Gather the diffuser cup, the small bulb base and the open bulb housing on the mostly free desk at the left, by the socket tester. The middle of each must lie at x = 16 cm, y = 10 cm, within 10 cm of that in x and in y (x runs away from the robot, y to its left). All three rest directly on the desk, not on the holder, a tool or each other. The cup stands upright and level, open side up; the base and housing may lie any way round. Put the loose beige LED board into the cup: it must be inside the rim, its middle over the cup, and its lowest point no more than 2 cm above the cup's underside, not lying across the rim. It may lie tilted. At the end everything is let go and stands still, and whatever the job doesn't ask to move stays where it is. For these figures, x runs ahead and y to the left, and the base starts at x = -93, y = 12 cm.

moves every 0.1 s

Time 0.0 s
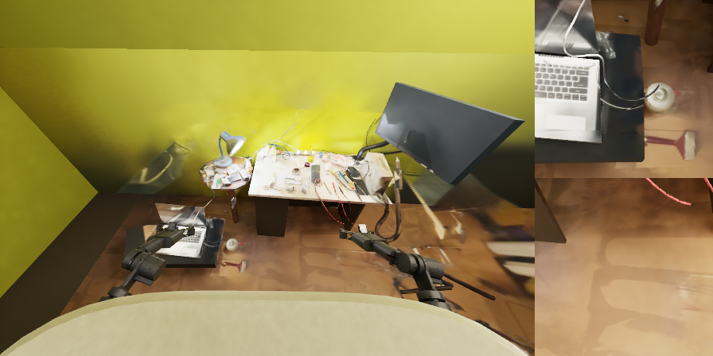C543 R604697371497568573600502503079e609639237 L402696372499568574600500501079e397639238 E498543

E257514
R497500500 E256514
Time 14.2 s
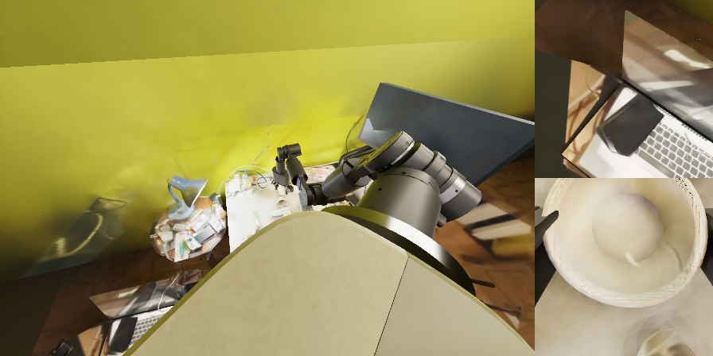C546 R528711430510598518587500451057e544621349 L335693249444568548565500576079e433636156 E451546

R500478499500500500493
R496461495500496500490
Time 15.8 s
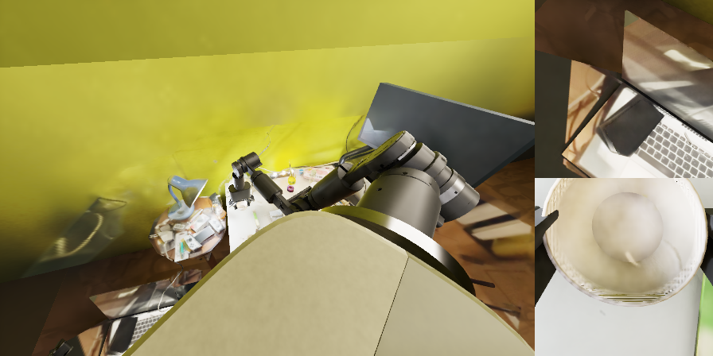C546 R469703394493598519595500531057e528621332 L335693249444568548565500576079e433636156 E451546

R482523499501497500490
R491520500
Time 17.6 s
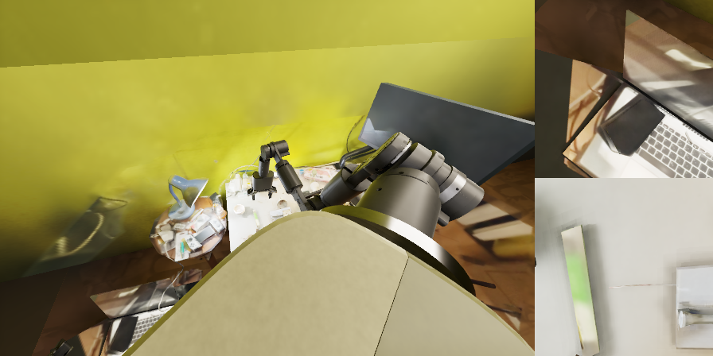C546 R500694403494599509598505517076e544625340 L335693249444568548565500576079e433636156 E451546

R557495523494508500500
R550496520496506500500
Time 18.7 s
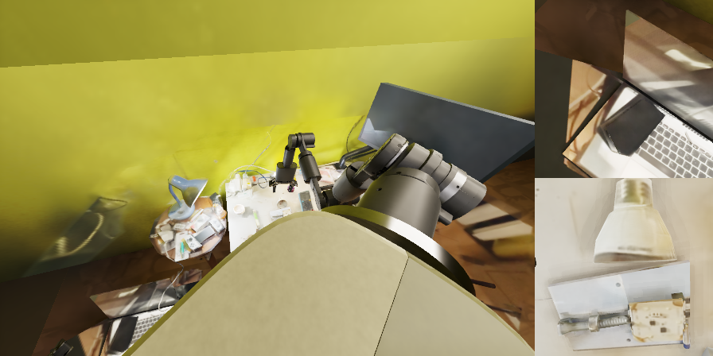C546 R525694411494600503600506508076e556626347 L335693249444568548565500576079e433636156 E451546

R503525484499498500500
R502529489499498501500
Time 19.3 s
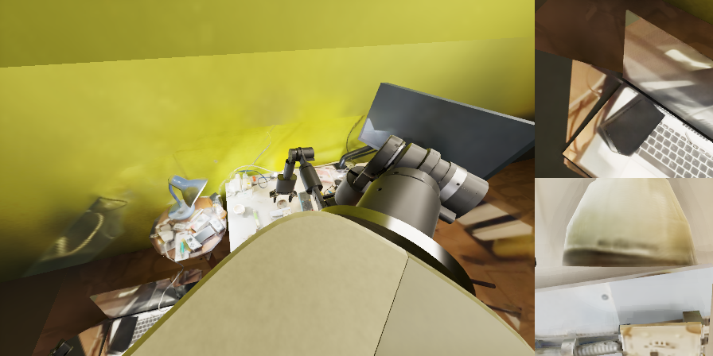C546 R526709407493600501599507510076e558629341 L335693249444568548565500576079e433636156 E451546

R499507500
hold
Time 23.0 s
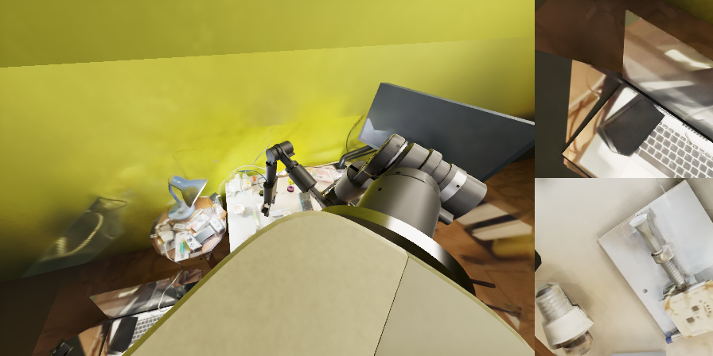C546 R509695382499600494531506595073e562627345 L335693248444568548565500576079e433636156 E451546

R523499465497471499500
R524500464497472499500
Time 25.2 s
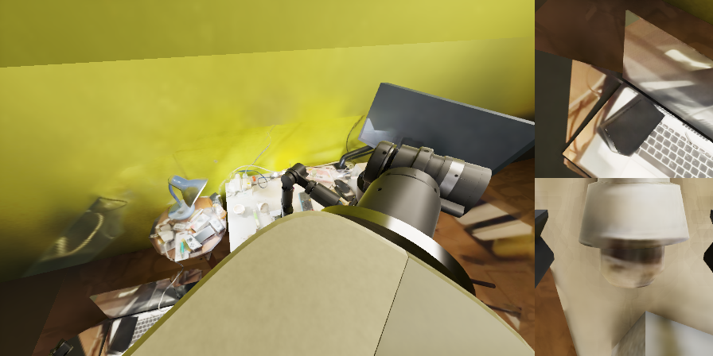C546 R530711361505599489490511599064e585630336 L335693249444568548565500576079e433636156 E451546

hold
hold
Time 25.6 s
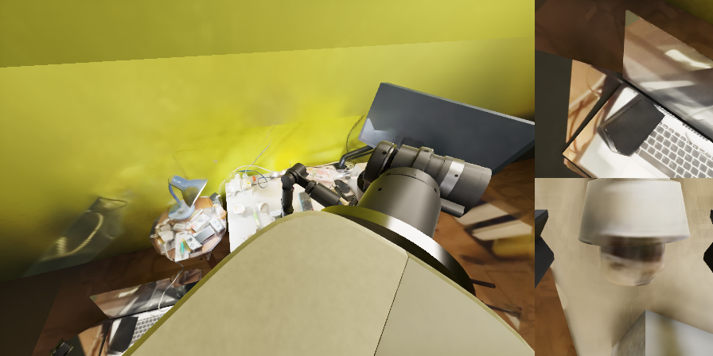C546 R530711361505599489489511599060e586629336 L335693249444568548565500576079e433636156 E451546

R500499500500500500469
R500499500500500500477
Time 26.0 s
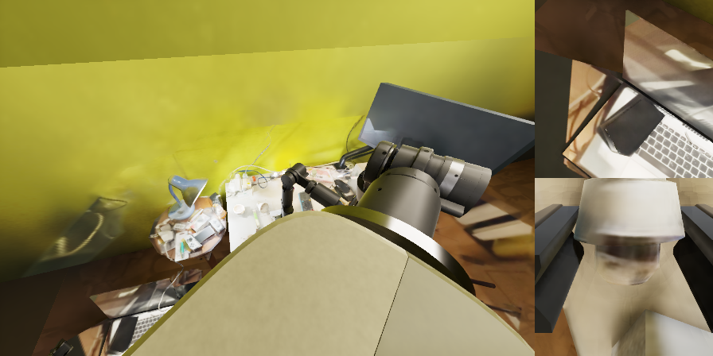C546 R530710361505599489490512599040e586629336 L335693249444568548565500576079e433636156 E451546

R497478501500500500493
R476473506500502500490
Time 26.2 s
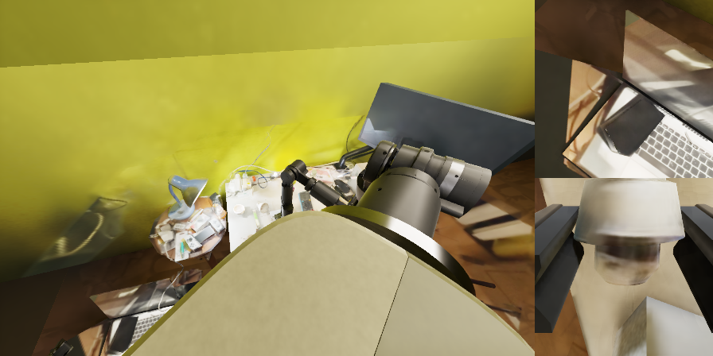C546 R528705362506599489491512599040e583629338 L335693249444568548566500576079e433636156 E451546

R456473511500504500490
R440482516500507501490
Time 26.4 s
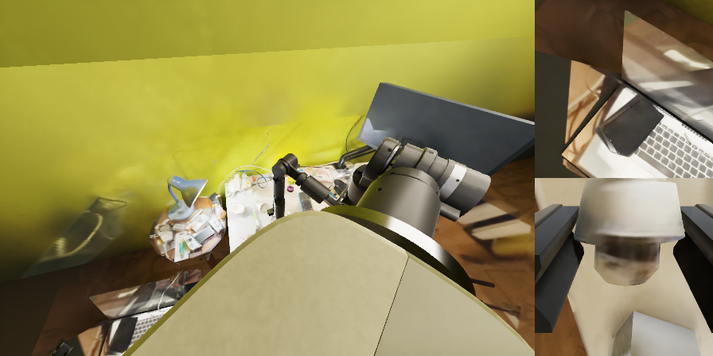C546 R518700365505599489495512599040e573628341 L335693248444568548565500576079e433636156 E451546

R435493517500509501490
R435497516500508501490
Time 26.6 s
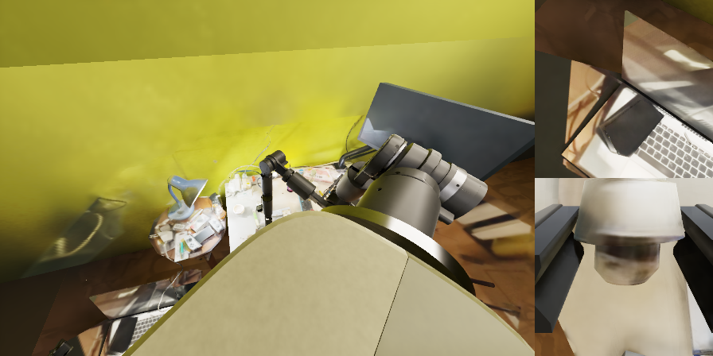C546 R504700368504599488501512599040e560627344 L335693248444568548565500576079e433636156 E451546

R437497515500508500490
R445502514501507500490
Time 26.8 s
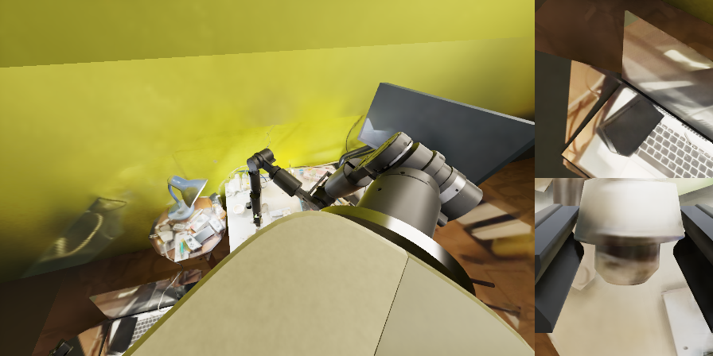C546 R492700371503599488507512599040e548623345 L335693248444568548565500576079e433636156 E451546

R451506512501505501490
R467515508
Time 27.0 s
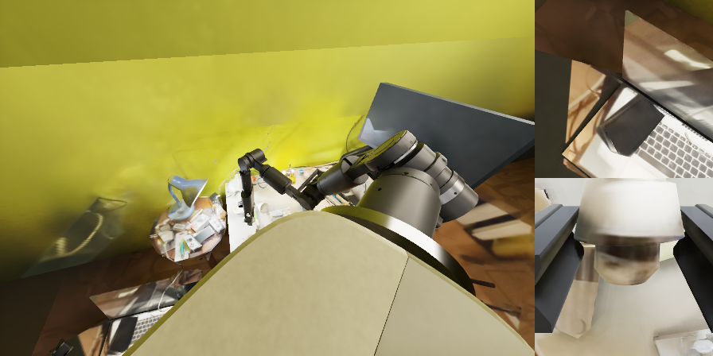C546 R483702373502599488511511599040e540620346 L335693248444568548565500576079e433636156 E451546

R480522505
R490519504
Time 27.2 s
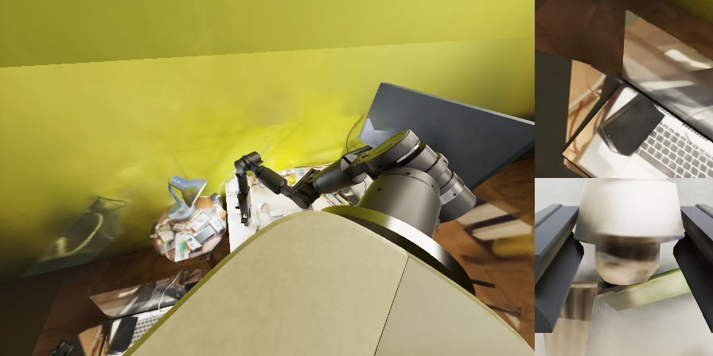C546 R480707374502599488511512599040e536618346 L335693248444568548565500576079e433636156 E451546

R497515501
R499508500
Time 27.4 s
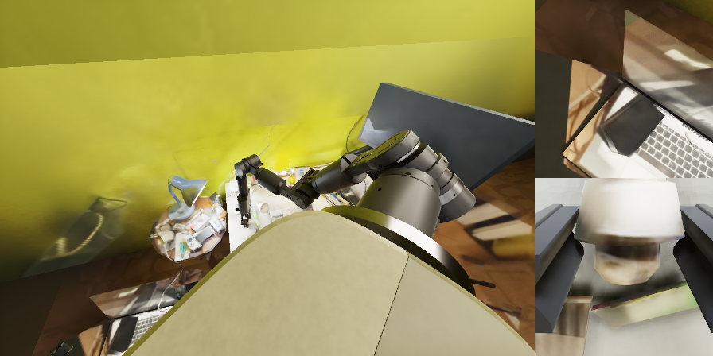C546 R480710374502599488511511599040e535618345 L335693248444568548565500576079e433636156 E451546

R500502500
hold
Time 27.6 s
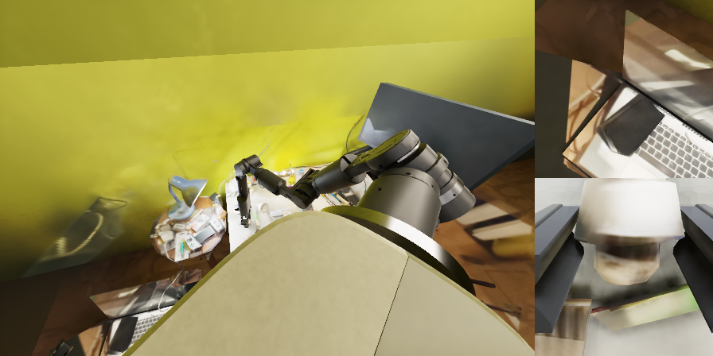C546 R480710374502599488511511599040e535618345 L335693248444568548565500576079e433636156 E451546

hold
hold
R499499500500500500518
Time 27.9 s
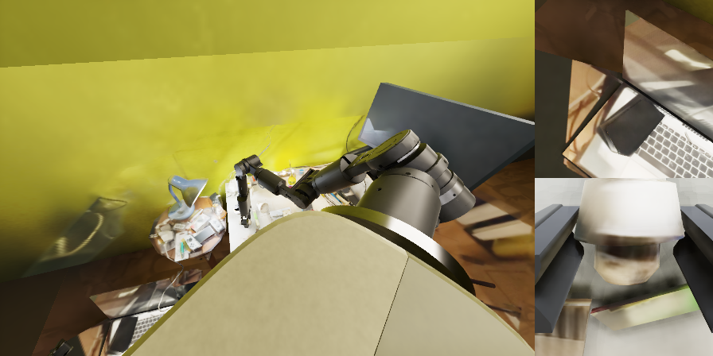C546 R480710374502599488511511599041e535618345 L335693248444568548565500576079e433636156 E451546

R500499500500500500518
R500488501500500500515
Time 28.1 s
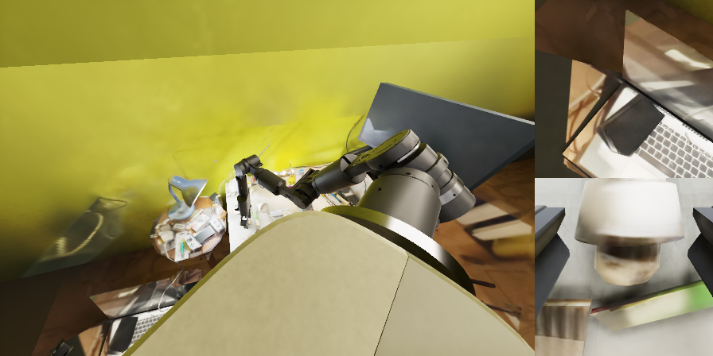C546 R479709374502599488511511599054e535618345 L335693248444568548565500576079e433636156 E451546

R500477501500501500505
R504473485502493501500
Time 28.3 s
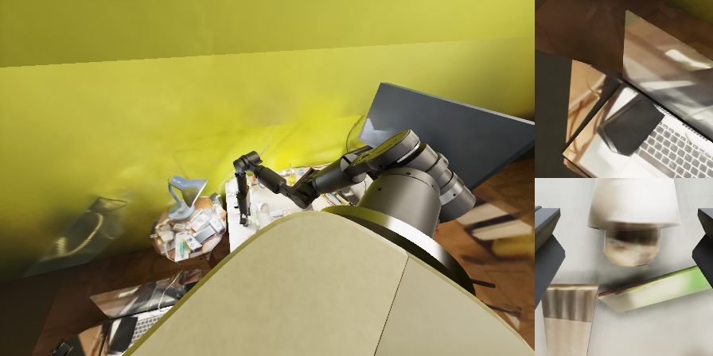C546 R479704374502599490509510599056e537619345 L335693248444568548565500576079e433636156 E451546

R508474468505485502500
R511490460506483502500
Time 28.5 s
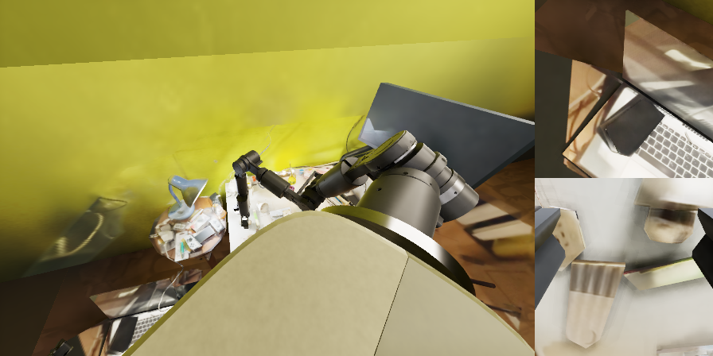C546 R480699367501600494497506600056e542623342 L335693248444568548565500576079e433636156 E451546

R510502461506483502500
R509506468504488501500
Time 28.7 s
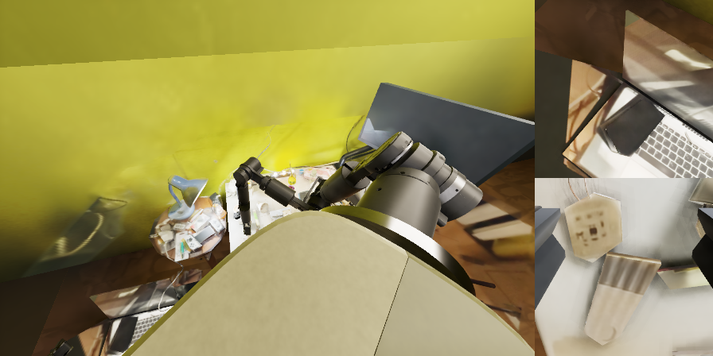C546 R482700359500600498486502599056e547626338 L335693248444568548565500576079e433636156 E451546

R507505476503493501500
R504503488501497500500
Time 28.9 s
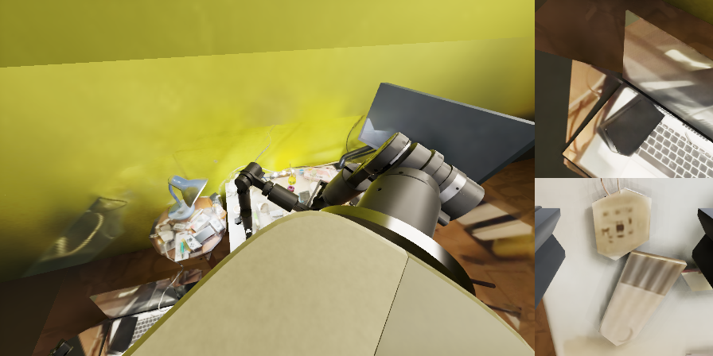C546 R484701355500600499482501598056e549628335 L335693248444568548565500576079e433636156 E451546

R502501496
hold
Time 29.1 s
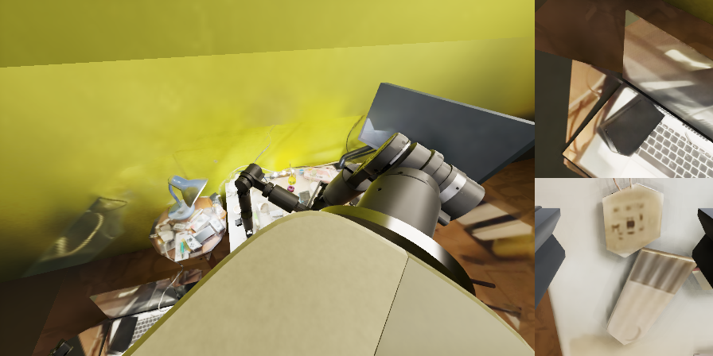C546 R484701354501600499481501598056e550628335 L335693248444568548565500576079e433636156 E451546

hold
hold
R501510501501499500500
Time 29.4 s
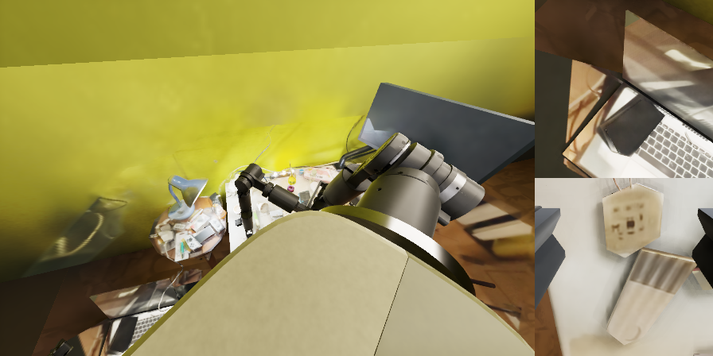C546 R484702354500600499481501598056e550628335 L335693248444568548565500576079e433636156 E451546

R502519502
R502522502500498500500
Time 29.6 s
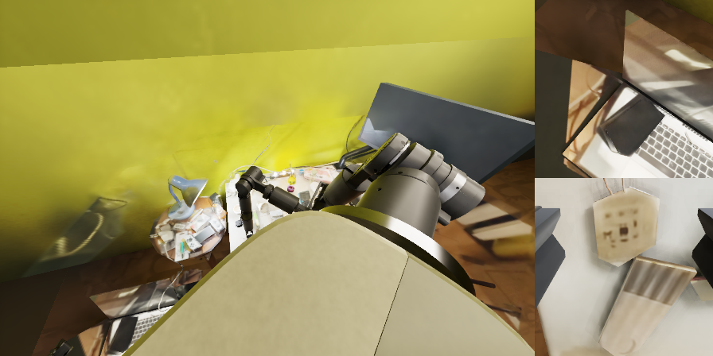C546 R484706355500600500480500598056e550628334 L335693248444568548565500576079e433636156 E451546

R501521501
R501517500
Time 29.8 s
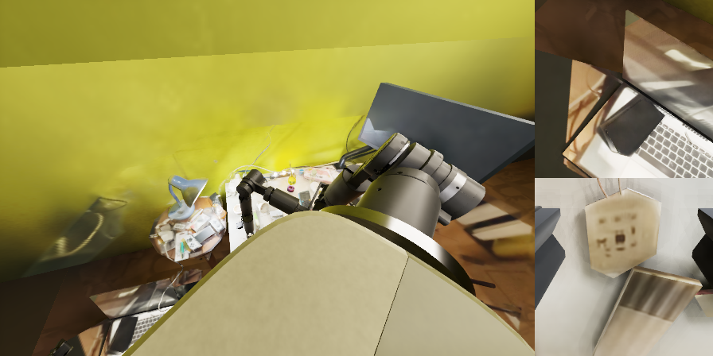C546 R485710356500600500480500598056e551629334 L335693248444568548565500576079e433636156 E451546

R500513500
R500506500
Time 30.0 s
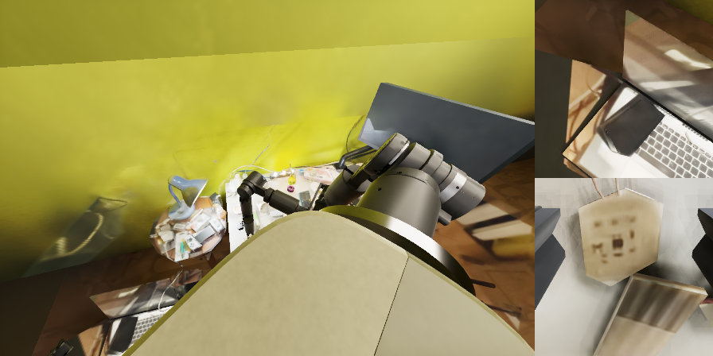C546 R485712356500600500480500598056e551629334 L335693248444568548565500576079e433636156 E451546

hold
hold
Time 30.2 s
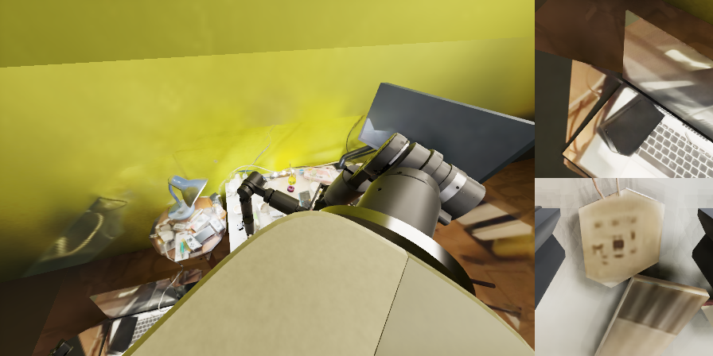C546 R485712356500600500480500598056e551629334 L335693248444568548565500576079e433636156 E451546

hold
R501501499
R502502497
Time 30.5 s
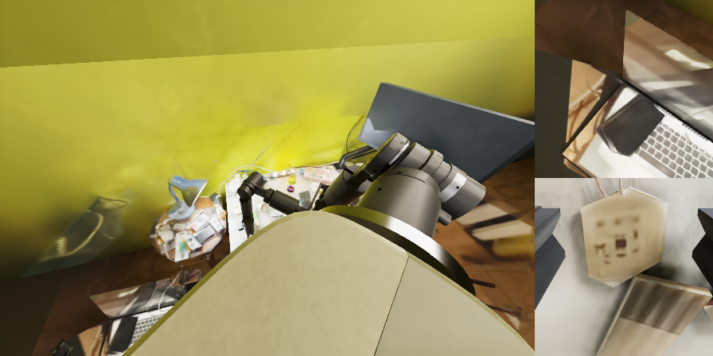C546 R485713355500600500479500598056e551629333 L335693248444568548565500576079e433636156 E451546

R502502497
R501502499
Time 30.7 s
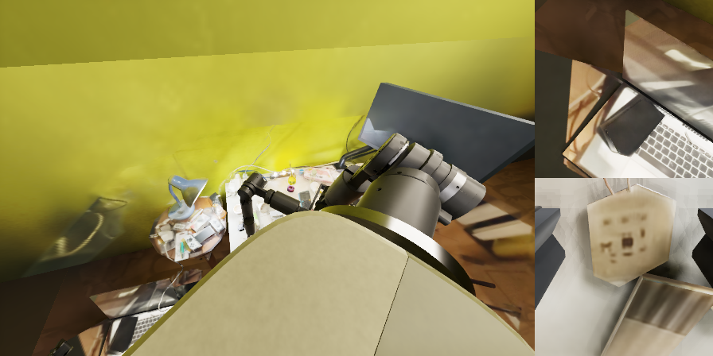C546 R485713355500600500479500598056e552629333 L335693248444568548565500576079e433636156 E451546

hold
R500502500
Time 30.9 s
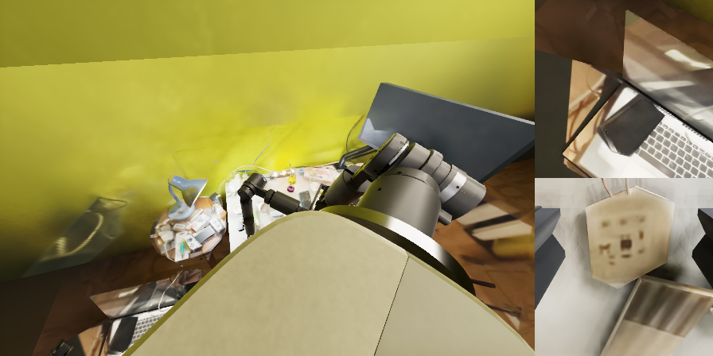C546 R485713355500600500479500598056e552629333 L335693248444568548565500576079e433636156 E451546

R500503500
R500502500
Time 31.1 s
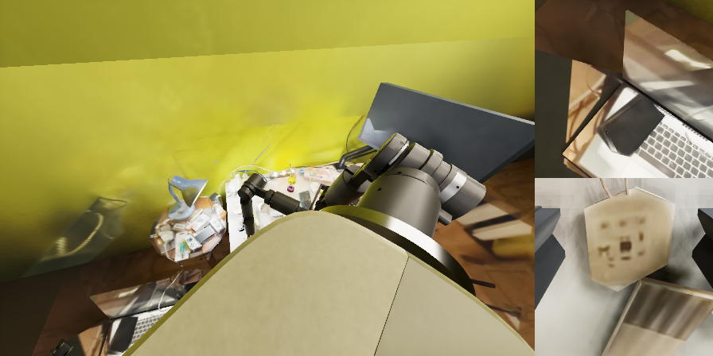C546 R485714355500600500479500598056e552629333 L335693248444568548565500576079e433636156 E451546

R500502500
R500502500
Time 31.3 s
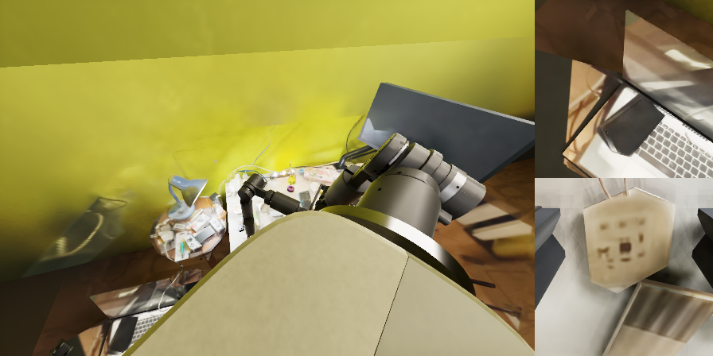C546 R485714355500600500480500598056e552629333 L335693248444568548565500576079e433636156 E451546

R500503500
R500503499
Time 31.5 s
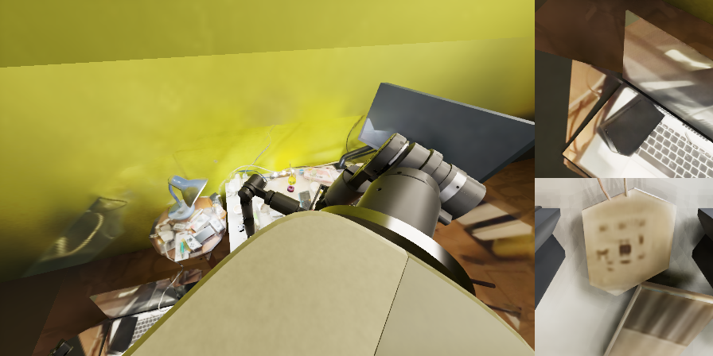C546 R485715355500600500479500598056e552629333 L335693248444568548565500576079e433636156 E451546

R500502500
R500500500
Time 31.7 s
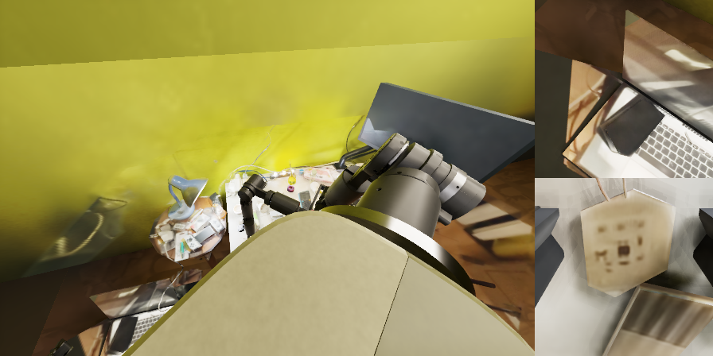C546 R485715355500600500479500598057e552629333 L335693248444568548565500576079e433636156 E451546

R500500500
R501500500
R501498500
R500498500
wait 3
R500498500500500500494
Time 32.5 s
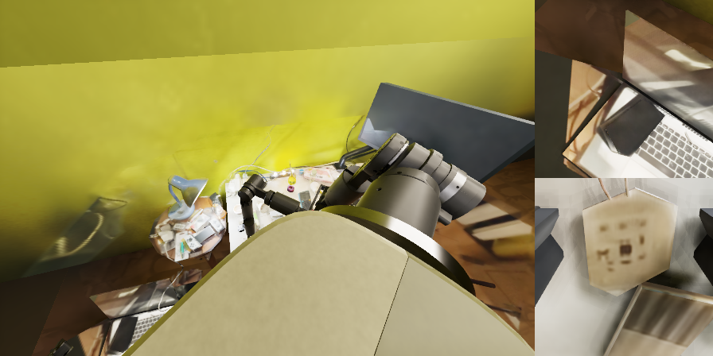C546 R485715355500600500479500598056e552629333 L335693248444568548565500576079e433636156 E451546

R500497500500500500494
R500498500500500500489
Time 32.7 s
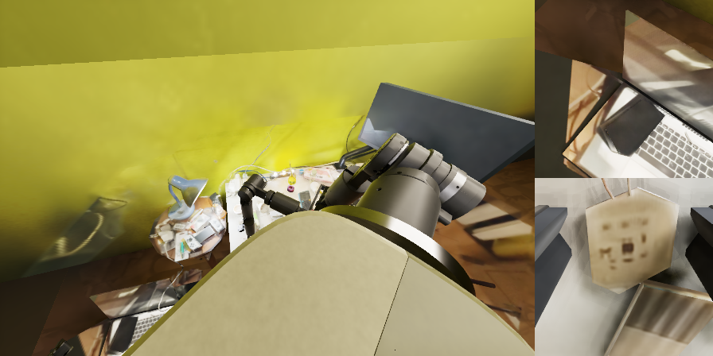C546 R485714355500600500479500598049e552629333 L335693248444568548565500576079e433636156 E451546

R500499500500500500489
R500499500500500500489
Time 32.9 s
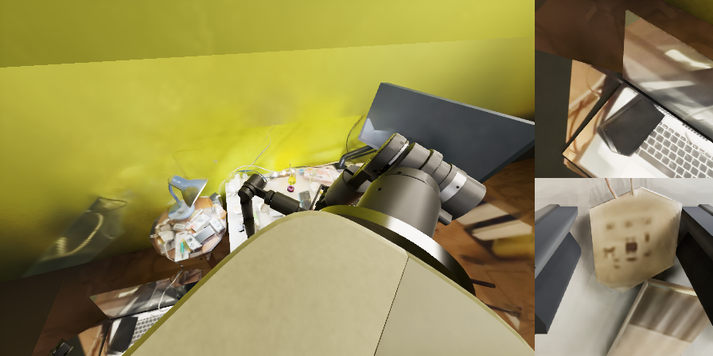C546 R485714354500600499479501598040e552629333 L335693248444568548565500576079e433636156 E451546

R500499500500500500489
R500490501500500500489
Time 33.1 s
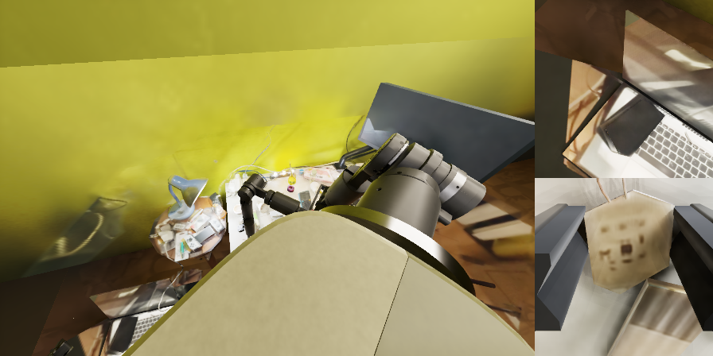C546 R486713354500600499479501598036e552629333 L335693248444568548565500576079e433636156 E451546

R500481501500500500489
R495470510502505504489
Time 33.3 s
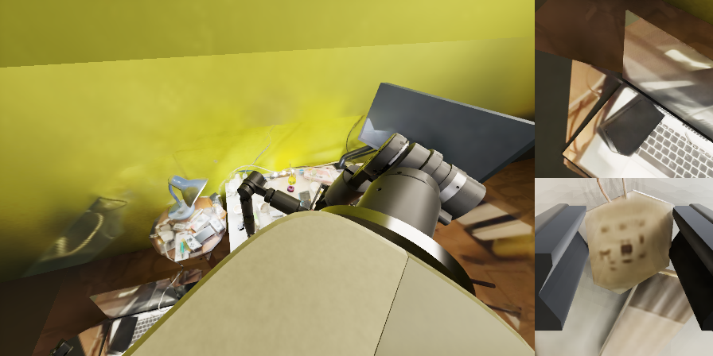C546 R485709355499600500481500598036e552629334 L335693248444568548565500576079e433636156 E451546

R490462518503509508494
R485471530504514513494
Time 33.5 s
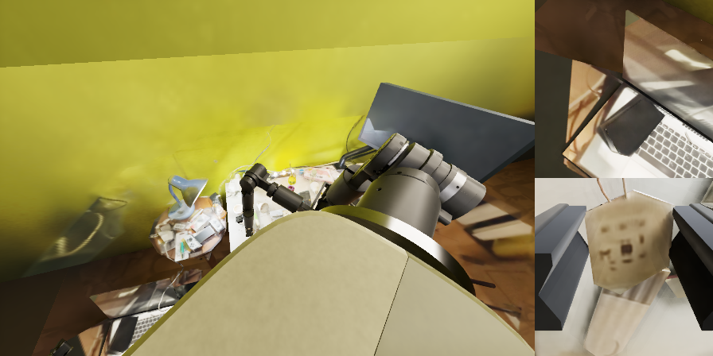C546 R482701360491600503489496599036e554629335 L335693248444568548565500576079e433636156 E451546

R481482538504519517494
R481491540503520519504
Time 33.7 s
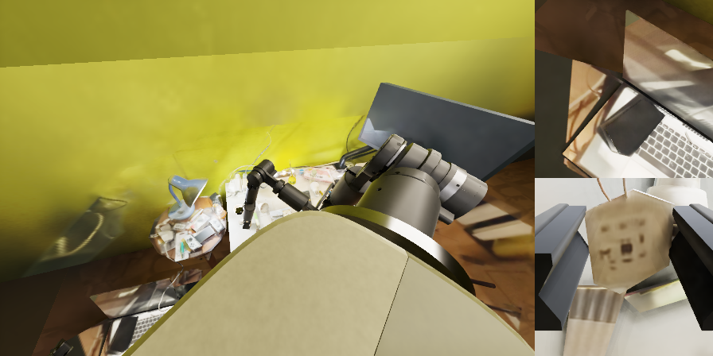C546 R478698369479597508505492600036e558630334 L335693248444568548565500576079e433636156 E451546

R480494540502520520500
R482497538501518518500
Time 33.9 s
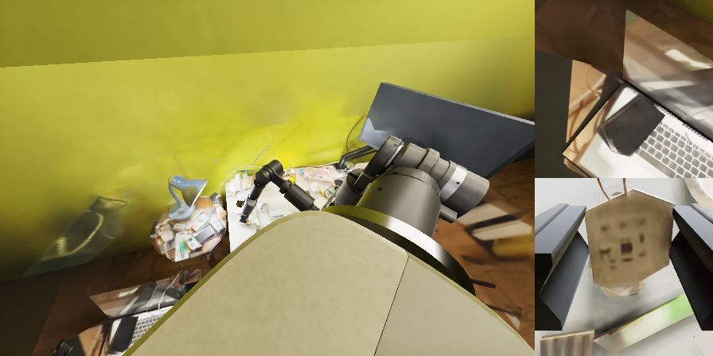C546 R474697377467593514520493598036e561632332 L335693248444568548565500576079e433636156 E451546

R482497536500516517500
R483499532499513514500
